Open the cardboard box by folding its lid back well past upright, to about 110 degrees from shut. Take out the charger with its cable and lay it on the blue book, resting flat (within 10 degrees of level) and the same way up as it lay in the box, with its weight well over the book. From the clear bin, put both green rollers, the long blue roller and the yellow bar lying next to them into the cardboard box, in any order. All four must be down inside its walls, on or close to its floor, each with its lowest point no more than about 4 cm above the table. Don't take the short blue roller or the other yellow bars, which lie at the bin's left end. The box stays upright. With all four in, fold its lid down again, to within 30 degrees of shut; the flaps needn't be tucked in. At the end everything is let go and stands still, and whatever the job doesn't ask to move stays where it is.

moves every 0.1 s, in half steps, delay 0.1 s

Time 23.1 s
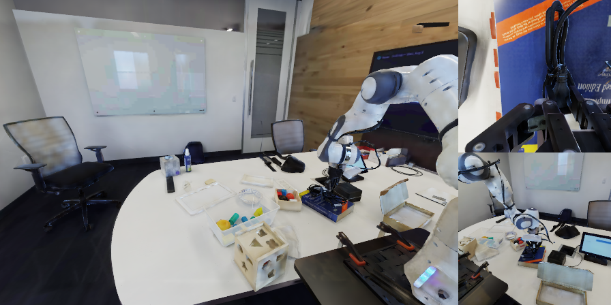C520 R652645480500600500418500443025e636495402

R500500497500500500520
R500502494499500499511
R500502494
R500502494
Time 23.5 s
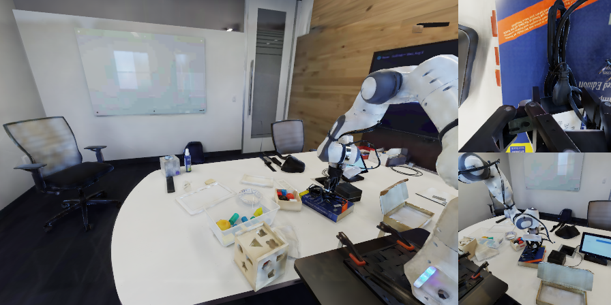C520 R652644481500600500417500444049e636495402

R500502494
R500502494
R500502494
R500502494
R500502494
R500502494
R500502494
R500502494
R502502496
R503500497
R505476493
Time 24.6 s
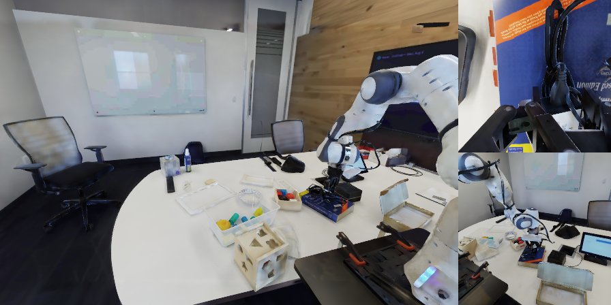C520 R651645480500600500418500443049e636495402

R503452489
R503412492
R502376493
R474354483499506501493
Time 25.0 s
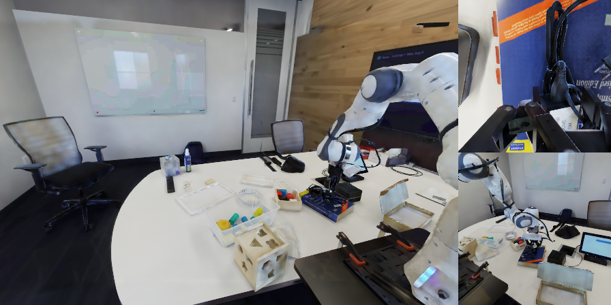C520 R651641481500600500418500443049e635492400

R446348473500512503493
R398388450500522503495
R360432432501530504500
R338470420500536503500
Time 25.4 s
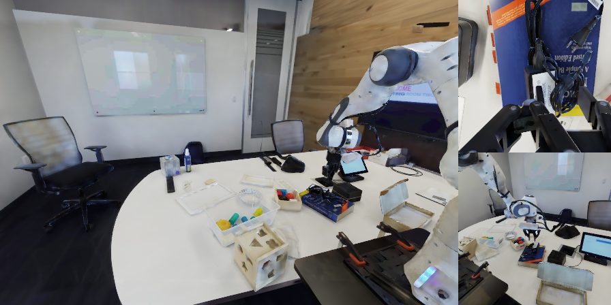C520 R642622480498600501414499449042e632480392

R331490418503538503500
R332496425506542503500
R336494433507542505500
R339490436508544506500
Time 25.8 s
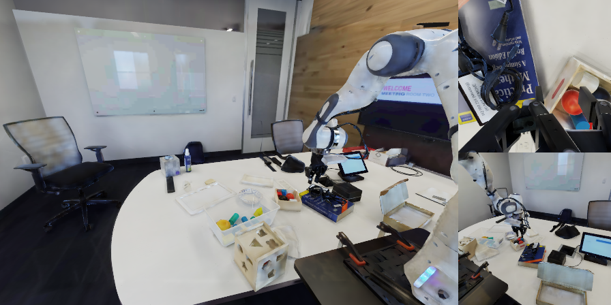C520 R615622469497600500406497466043e621475385

R340486440508544506500
R339486441508544506500
R339486441508542506500
R338488444508542506500
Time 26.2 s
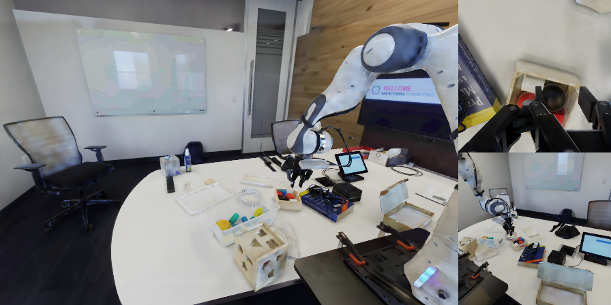C520 R589623459496600503401496485043e610474379

R340488445507544507500
R340490448507544507500
R341494453507544507500
R338498458508544506500
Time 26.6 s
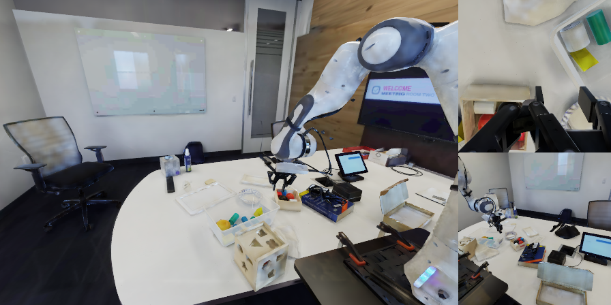C520 R563622448494600505400493506043e599474372

R333504462508544506500
R330508465508544506500
R327512468507542505500
R336526474507544505500
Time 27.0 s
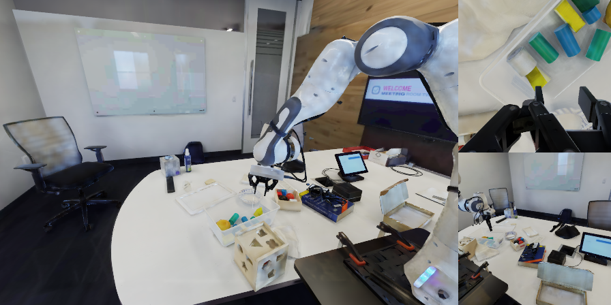C520 R537621438492599509404490526043e589477363

R345542478504544504500
R381568494503532503500
R413588509501520501500
R449592524501510501500
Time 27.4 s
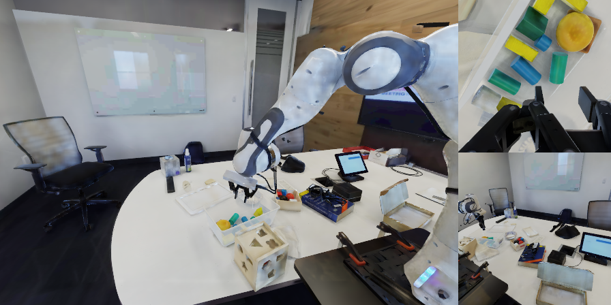C520 R516625431492599513410487542043e577485357

R470590533500506500500
R479574530
R478560526500504506500
R478546520500504506500
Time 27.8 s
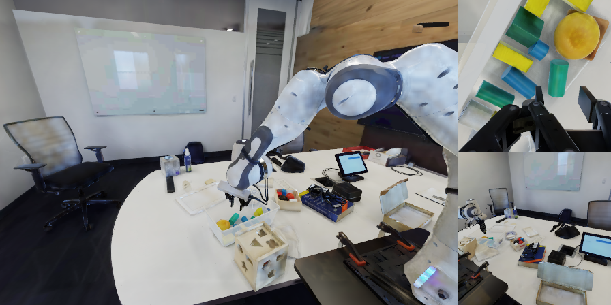C520 R513638433495599514411489544043e571496359

R479538516498504507500
R481530515498502507500
R482526513498502507500
R484518512500502506500
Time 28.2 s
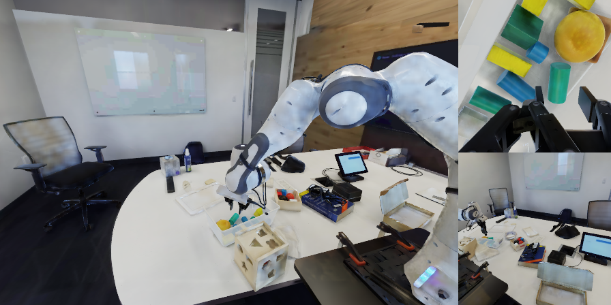C520 R512643434495599514411490545043e570500360

R485512511500502506500
R484508509500502506500
R487506509500502506500
R488506508500502506500
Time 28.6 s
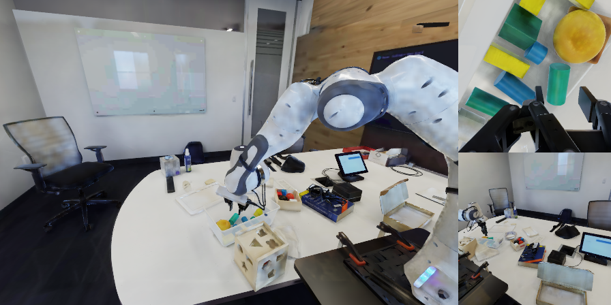C520 R512644435495599514411489545043e570502361

R488506508500502506500
R490506507500502506500
R490506507500502506500
R490506507500502506500
R490506507500502506500
R490506507500502506500
R490506507500502506500
R494504505
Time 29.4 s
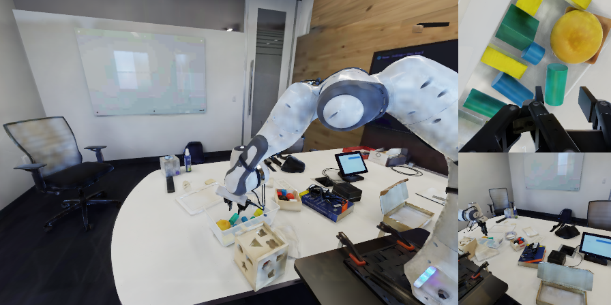C520 R511644435494599514412488545043e570502361

R496502504
hold
hold
hold
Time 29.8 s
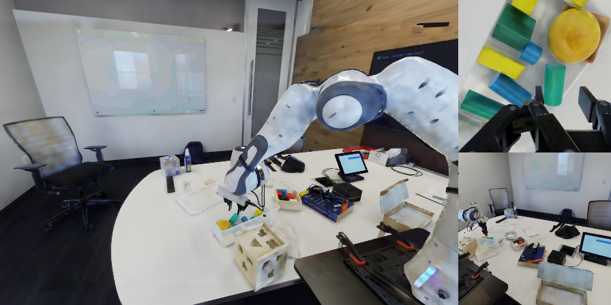C520 R510644436493599514412487546043e570503362

hold
hold
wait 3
R498530504
R495552507500496500500
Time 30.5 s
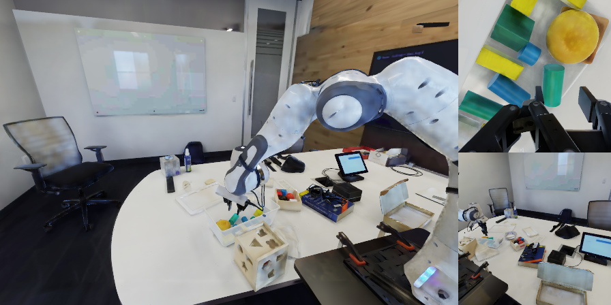C520 R510645436492599514412487546043e570503363

R494568508
R495558510
R494552511
R491542511
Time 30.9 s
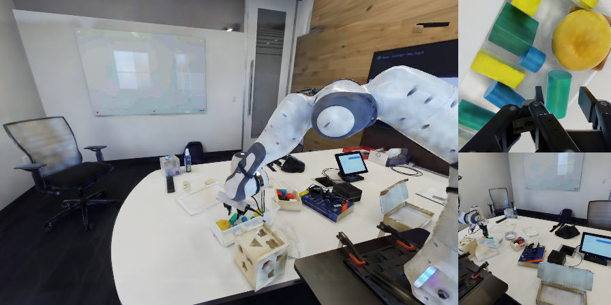C520 R510653436492599513412487545043e569509365

R490534509
R491530508
R493526507
R494524505
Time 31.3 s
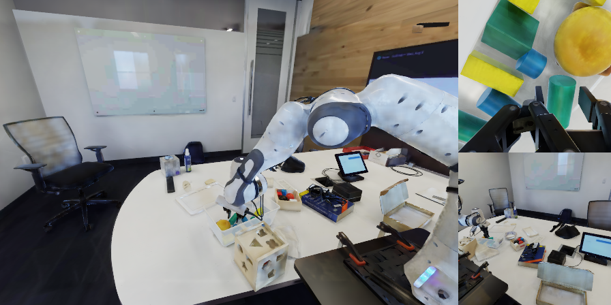C520 R510658437492599513411487545043e568514366

R494522505
R493520504
R494520505
R494514503
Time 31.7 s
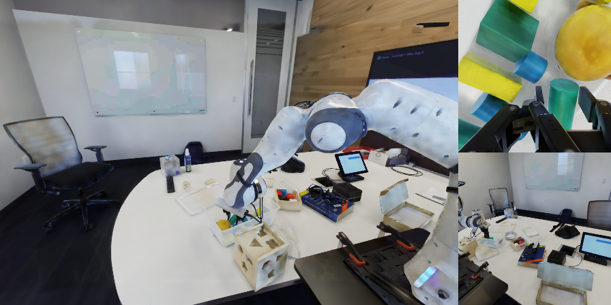C520 R509661438492599513411487544043e568517367

R497508503
R496504501
hold
hold
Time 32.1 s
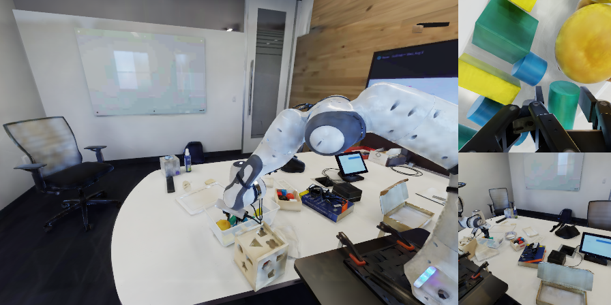C520 R509662438492599514411487544043e568519367

hold
hold
hold
R501500499500500500460
R501500499500500500460
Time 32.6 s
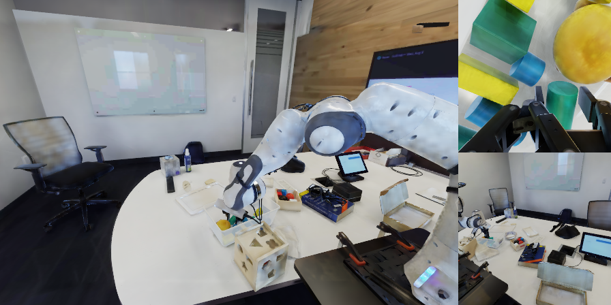C520 R509662438492599514411487544042e568519367

R501500499500500500460
R501500499500500500469
R501500499500500500469
R501500499500500500469
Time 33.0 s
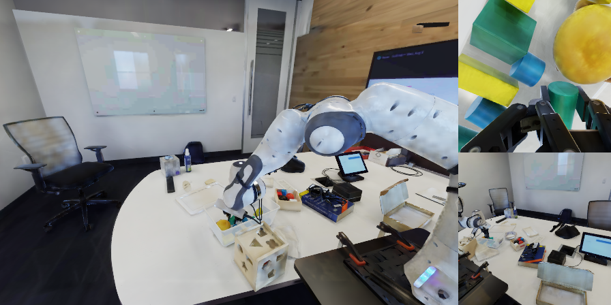C520 R508662438492599514411487544031e568518367

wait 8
R507476493
R512452486
R515412481
R515372475
R518328470
R527298465
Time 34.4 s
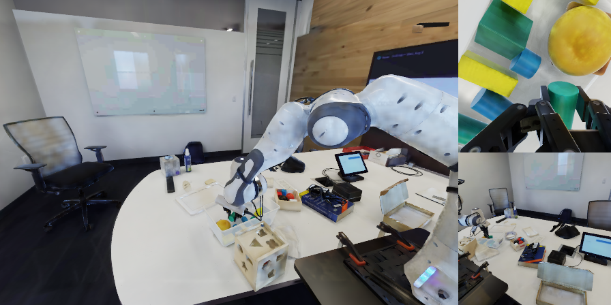C520 R508654438490598515412485545031e569511366

R573302464497496494490
R615316463498492491490
R668368471496486490490
R705412479495480488490
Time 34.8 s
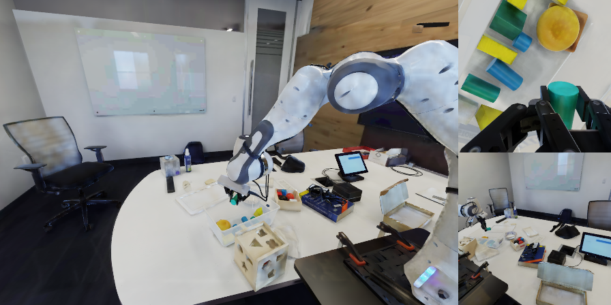C520 R513629437489598516411483543031e575491360

R722444485496478490490
R723458492498476491490
R711460492497476494490
R700458491497476497490
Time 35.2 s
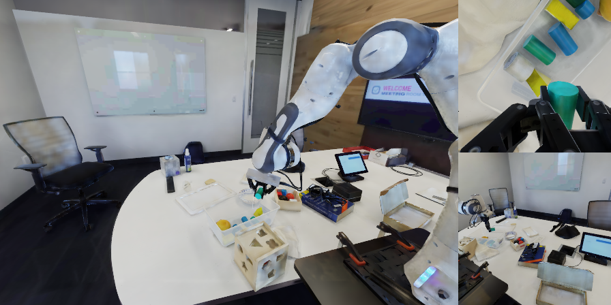C520 R543623438493599514407488535031e588476362

R693456492499476499490
R691454494499474499490
R690454495500474500490
R688454496500474500490
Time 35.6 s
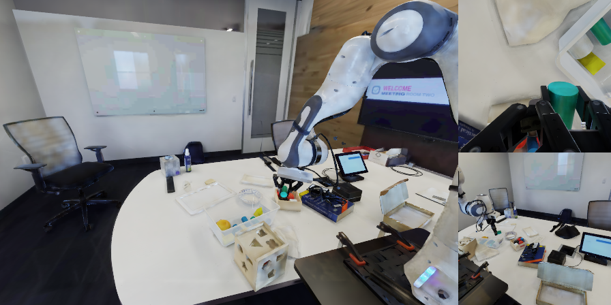C520 R573621439494599512404491525031e603468367

R686456499500476500490
R685458502500476500490
R684458503501476499490
R681460503501476499490
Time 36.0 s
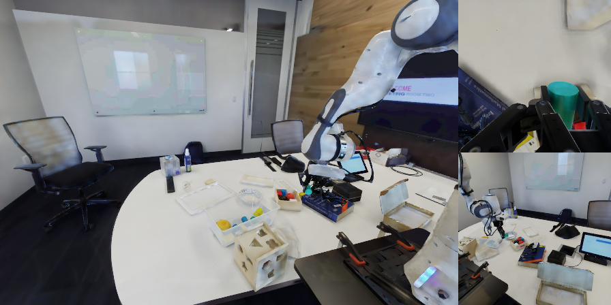C520 R602618441493599511401492514031e619463369

R681462503501476499490
R678464503500476500490
R677464502497478500490
R677464504497478500490
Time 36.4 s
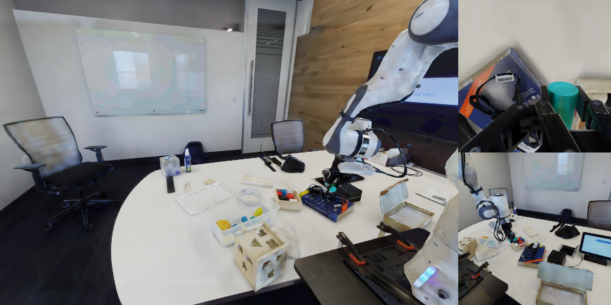C520 R632615443494599512400494503031e632460369

R675464509497478500490
R678464514497476500490
R680466517497476500490
R685468519497476500490
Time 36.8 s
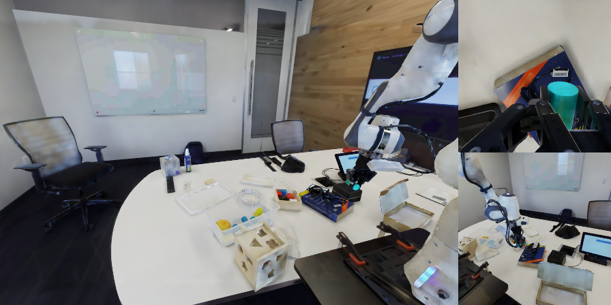C520 R659612444494599511400495492031e642459367

R687470519497476500490
R692476521496476498490
R693482522496476498490
R694486524494476497490
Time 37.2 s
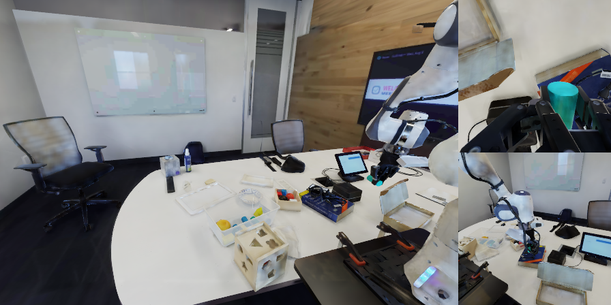C520 R686607445493599511402496482031e651460367

R697488524494476497490
R697490524494476497490
R700504524494474497490
R700518524494474497490
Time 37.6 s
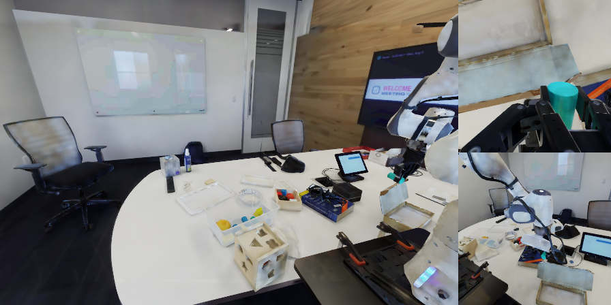C520 R714604448494599511404497471031e661465371

R691554524493474495490
R680586523493474495490
R659624523493474495490
R643648527494474497490
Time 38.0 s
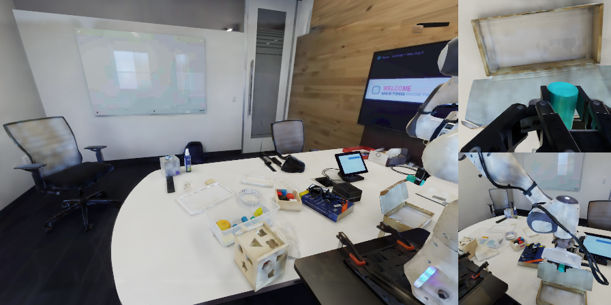C520 R741610449495599510408499460031e673476378

R616660527496478498490
R599662529496482498490
R568646530496488498490
R544632530497492497490
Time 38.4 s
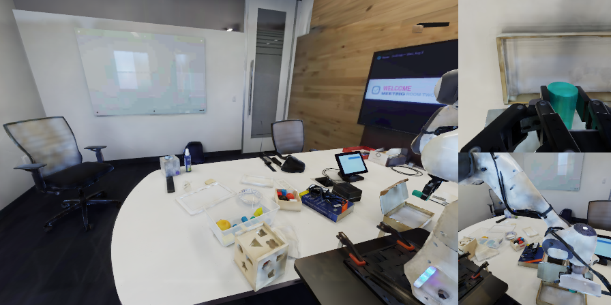C520 R756633449494600508412499452031e685495385

R527606530499494496490
R520586528499496496490
R519564524
R520552519
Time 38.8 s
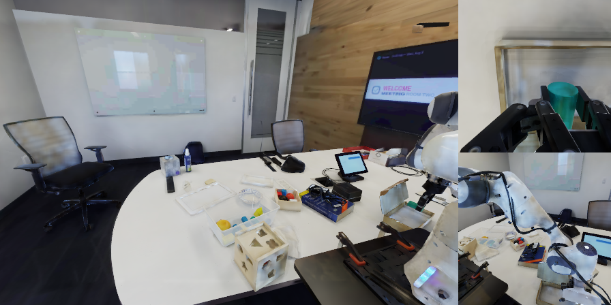C520 R757650452494600507413498450031e690510389

R521540514
R519534512
R518526511
R517522509
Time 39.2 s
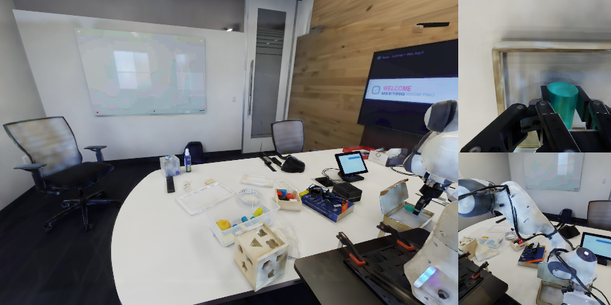C520 R757656453494600507414498450031e691517390

R517514509
R515508508
R514502506
R514500506
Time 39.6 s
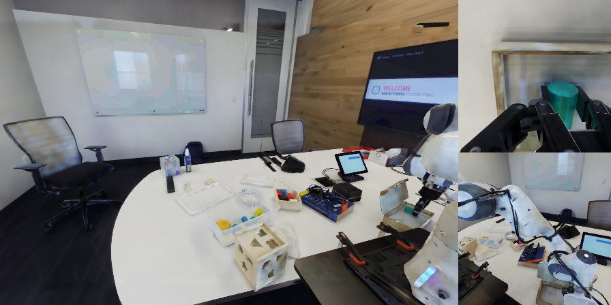C520 R758659453494600507414498450031e691519390

R513500505
R513500505
R511500503
R511500503
R511500503
R511500503
R511500503
R511500503
R510502502
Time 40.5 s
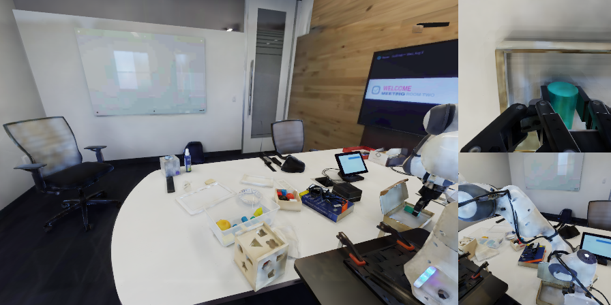C520 R758658454495600508414499449031e691519390

R506502500
R504502499
hold
hold
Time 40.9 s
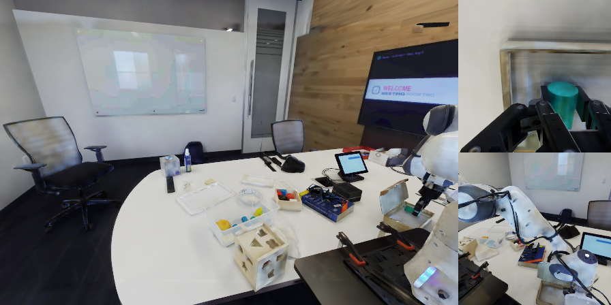C520 R759659454495600508414500449031e692520390

hold
hold
hold
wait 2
R500500497500500500514
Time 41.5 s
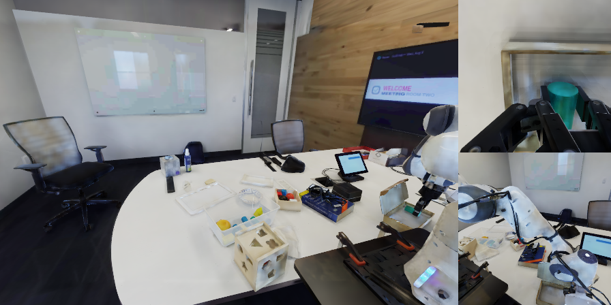C520 R759659454496600507414500450031e692520390

R499500499500498500514
R499500499500498500514
R499500499500498500508
hold
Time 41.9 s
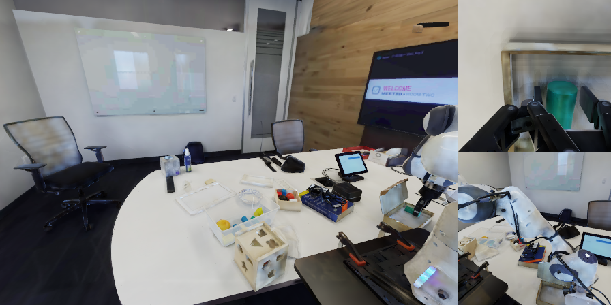C520 R760659454496600507414500450045e692520390

hold
hold
hold
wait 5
R497476494
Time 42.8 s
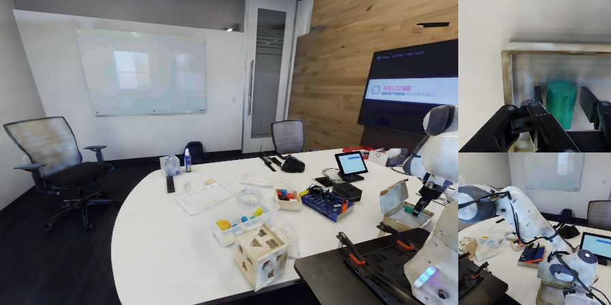C520 R760659454496600507414500449045e692520390

R495452488
R499412487
R499376484
R477342480499502501493
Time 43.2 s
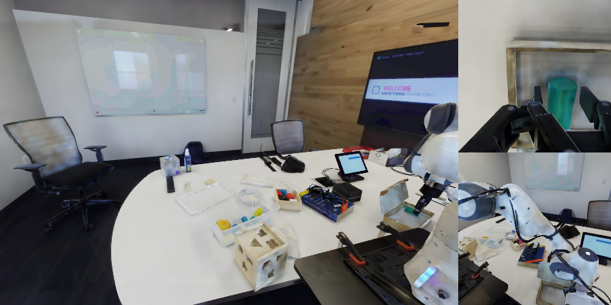C520 R761654455496600508414501449045e691516389

R449322473497502503493
R396332465494502503494
R352350459494502503500
R318374451493504501500
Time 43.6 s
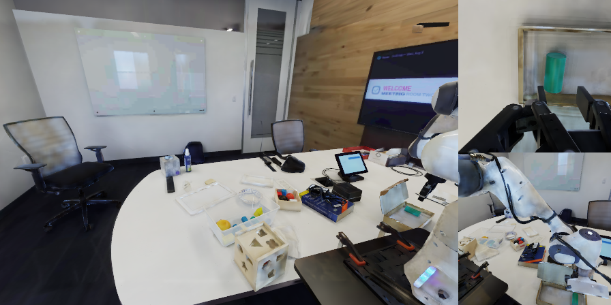C520 R757633456497599510415502448038e686499386

R307388448493504498500
R304402445493506495500
R306410444495506494500
R309426444496506496500
